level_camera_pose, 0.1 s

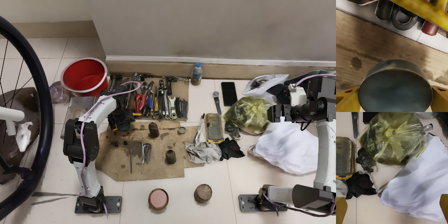R 441 690 390, -3 89 45, 100 2 4, 94. L -239 928 471, 0 100 0, 91 1 42, 68. Camera 994, -1 86 51, 100 1 0
R610672347497589545600502504094 L440732368500600500591501542068

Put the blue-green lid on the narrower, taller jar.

L451713357500600501590499544027
